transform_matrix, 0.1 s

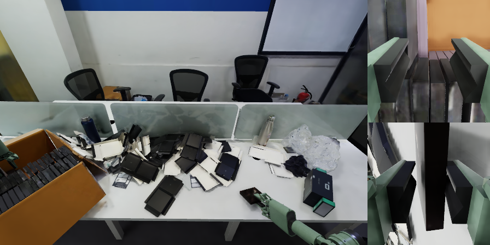R 527 -372 47, 79 21 -57, -55 -15 -82, 23. L 571 818 217, 10 14 -98, 83 -56 0, 35. Base. Camera 99 -1 821, 82 0 -58, 1 -100 0
right matrix: 0.258 -0.554 0.792 0.527 -0.966 -0.149 0.211 -0.372 0.001 -0.819 -0.574 0.047; gripper: 0.023
left matrix: 0.550 0.829 0.102 0.571 0.817 -0.559 0.144 0.818 0.177 0.004 -0.984 0.217; gripper: 0.035
base: 0.000 0.000 0.000

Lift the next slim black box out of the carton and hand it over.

right matrix: 0.257 -0.560 0.788 0.521 -0.966 -0.150 0.209 -0.374 0.001 -0.815 -0.580 0.037; gripper: 0.035
left matrix: 0.548 0.830 0.102 0.576 0.817 -0.558 0.145 0.826 0.177 0.004 -0.984 0.217; gripper: 0.036
